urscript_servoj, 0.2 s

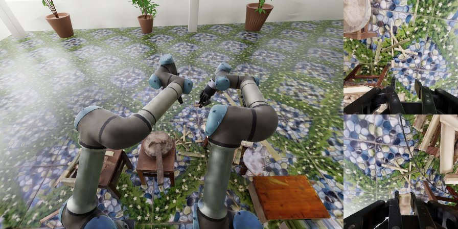R joints 76 -54 67 -95 -69 -111, 728 -216 374, -4 38 -92, -99 -11 0, 25. L joints 58 -52 56 -104 -103 52, 718 -73 439, 3 -27 -96, 99 10 0, 43. Camera -84 -8 1150, 69 0 -73, -3 -100 -3
servoj([1.3339, -0.9512, 1.1669, -1.6597, -1.2006, -1.9297]) # right
rq_move(183) # right
servoj([1.0204, -0.9044, 0.9783, -1.8206, -1.7975, 0.9145]) # left
rq_move(130) # left

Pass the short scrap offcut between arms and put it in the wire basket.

servoj([1.2330, -0.9596, 1.1578, -1.6057, -1.2159, -2.0363]) # right
rq_move(255) # right
servoj([1.0995, -0.9235, 1.0815, -1.8591, -1.7817, 1.0175]) # left
rq_move(131) # left
